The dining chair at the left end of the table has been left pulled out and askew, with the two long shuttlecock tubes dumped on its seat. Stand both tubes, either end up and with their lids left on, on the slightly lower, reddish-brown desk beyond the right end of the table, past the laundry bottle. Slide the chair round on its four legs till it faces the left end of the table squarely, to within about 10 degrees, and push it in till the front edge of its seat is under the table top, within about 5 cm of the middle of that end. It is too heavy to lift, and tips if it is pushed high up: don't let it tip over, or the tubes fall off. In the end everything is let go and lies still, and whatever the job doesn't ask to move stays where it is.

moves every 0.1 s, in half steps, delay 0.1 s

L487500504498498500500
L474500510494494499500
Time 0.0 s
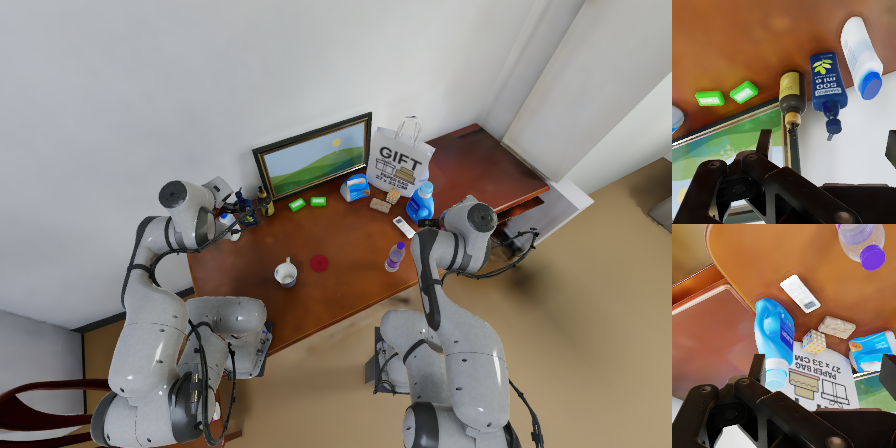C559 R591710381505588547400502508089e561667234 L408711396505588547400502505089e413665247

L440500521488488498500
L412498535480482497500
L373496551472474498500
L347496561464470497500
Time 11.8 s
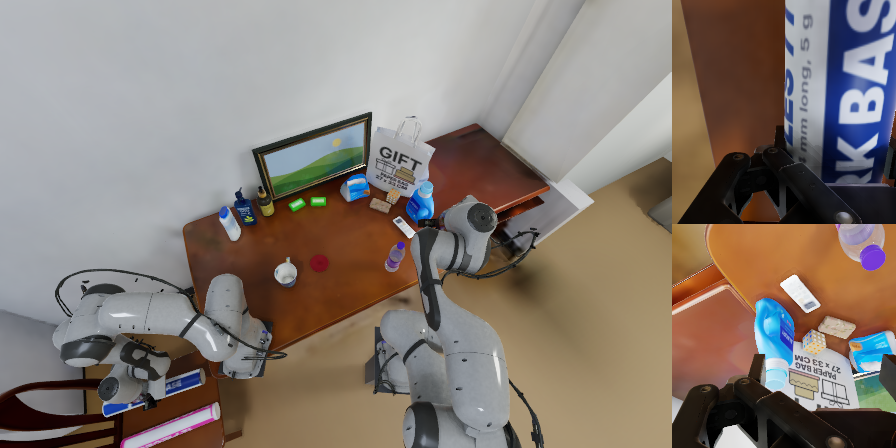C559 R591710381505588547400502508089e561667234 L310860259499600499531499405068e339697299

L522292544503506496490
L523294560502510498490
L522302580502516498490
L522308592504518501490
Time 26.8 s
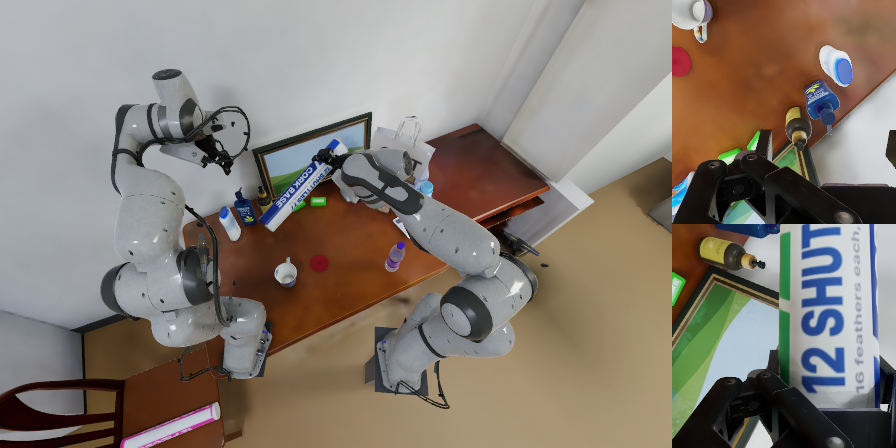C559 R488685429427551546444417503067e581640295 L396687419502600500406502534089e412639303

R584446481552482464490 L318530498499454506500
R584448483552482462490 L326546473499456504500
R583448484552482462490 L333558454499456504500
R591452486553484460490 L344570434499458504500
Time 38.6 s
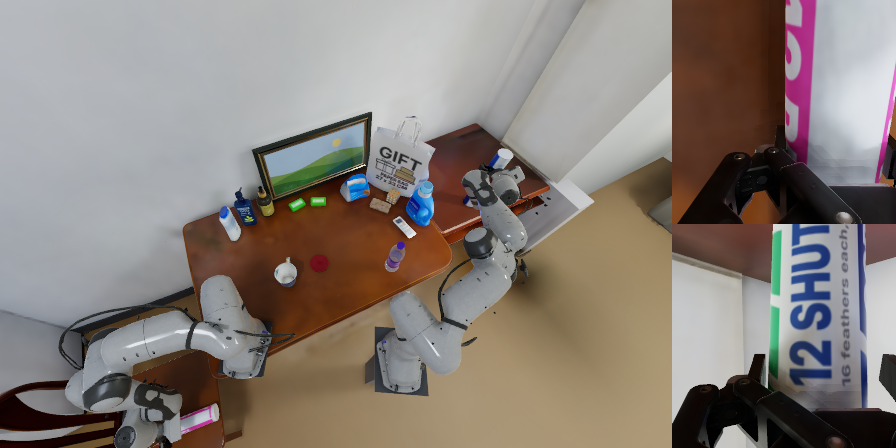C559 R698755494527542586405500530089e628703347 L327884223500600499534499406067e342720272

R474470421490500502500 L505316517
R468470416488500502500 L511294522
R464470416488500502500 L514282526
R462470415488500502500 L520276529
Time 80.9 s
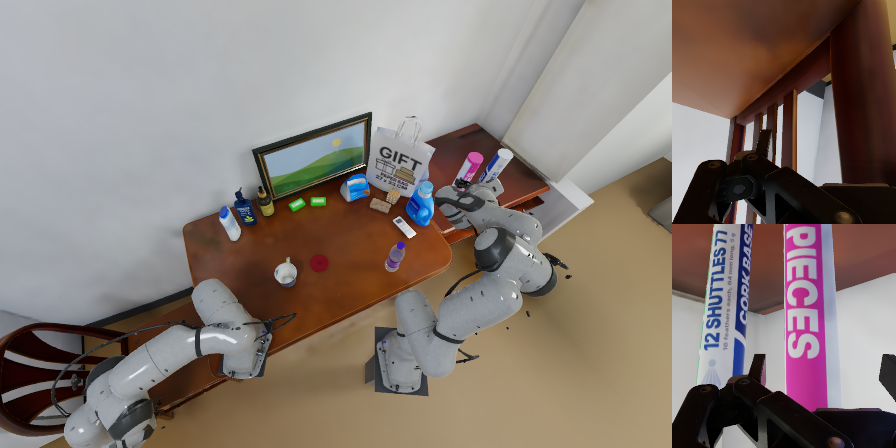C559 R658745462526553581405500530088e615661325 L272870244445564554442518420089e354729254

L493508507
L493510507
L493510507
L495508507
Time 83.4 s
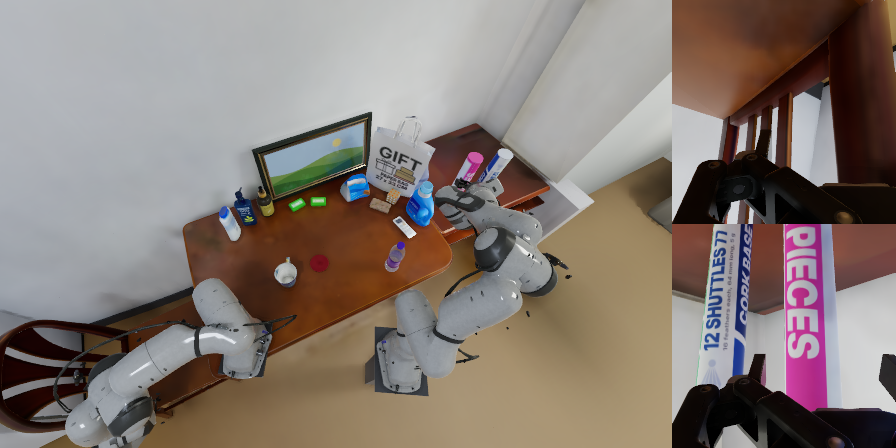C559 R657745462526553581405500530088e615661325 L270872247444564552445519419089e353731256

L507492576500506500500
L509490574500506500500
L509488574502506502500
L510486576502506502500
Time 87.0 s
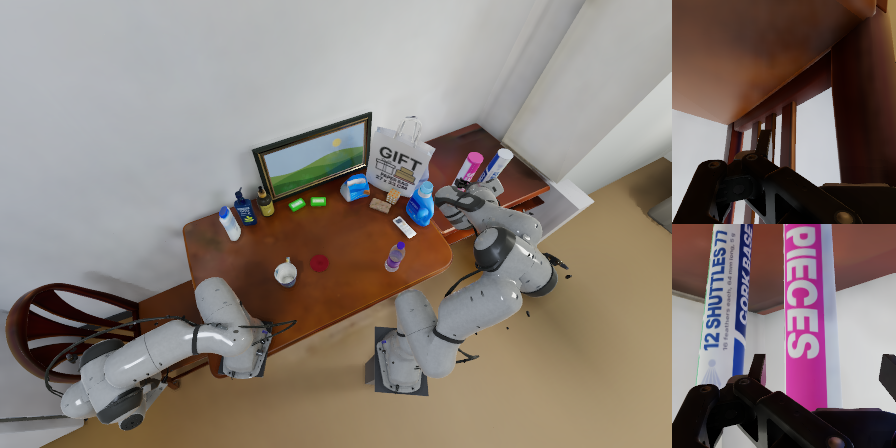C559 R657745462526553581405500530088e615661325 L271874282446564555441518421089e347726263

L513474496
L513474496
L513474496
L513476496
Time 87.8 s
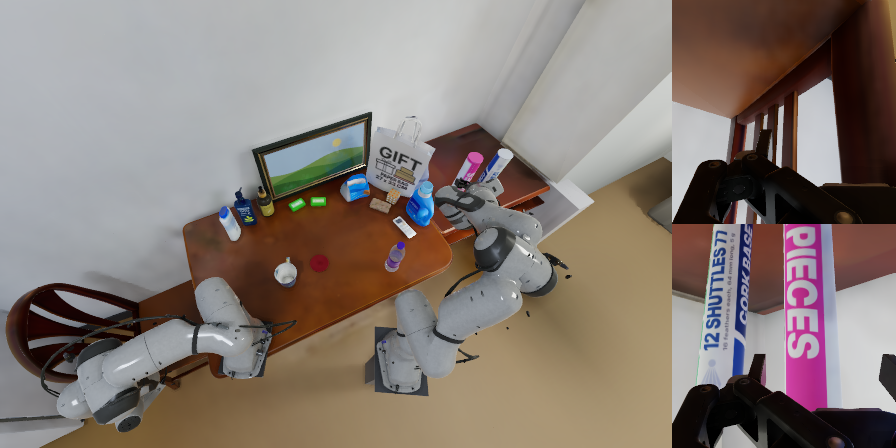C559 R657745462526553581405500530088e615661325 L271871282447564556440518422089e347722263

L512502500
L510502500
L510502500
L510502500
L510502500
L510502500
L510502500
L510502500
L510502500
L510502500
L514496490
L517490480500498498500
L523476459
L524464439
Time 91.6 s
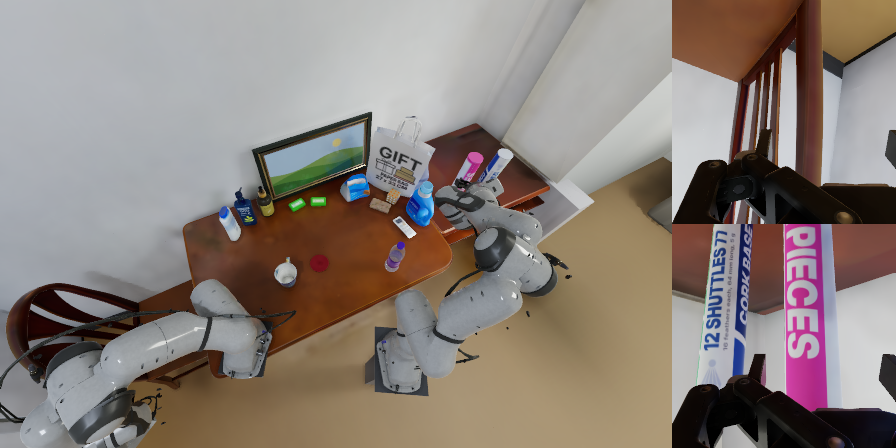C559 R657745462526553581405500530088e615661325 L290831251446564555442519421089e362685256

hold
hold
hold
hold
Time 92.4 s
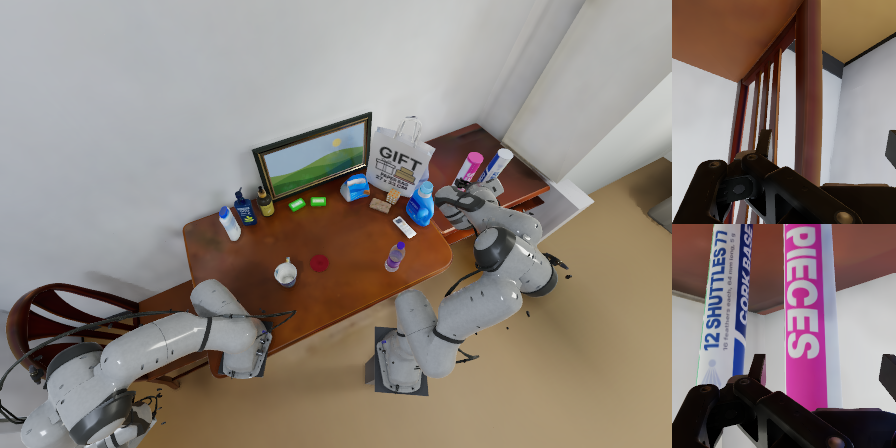C559 R657745462526553581405500530088e615661325 L290832251446564555442519421089e362685256

hold
hold
hold
hold
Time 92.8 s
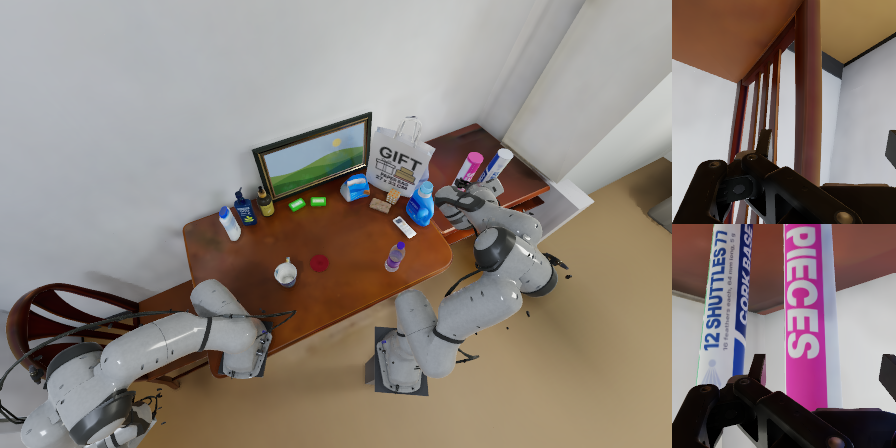C559 R657745462526553581405500530088e615661325 L290832251446564555442519421089e362685256

hold
hold
hold
hold
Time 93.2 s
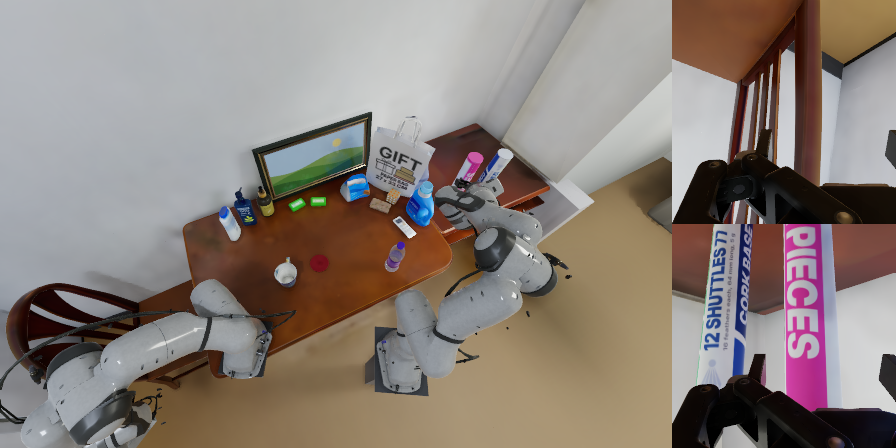C559 R657745462526553581405500530088e615661325 L290832251446564555442519421089e362685256

done
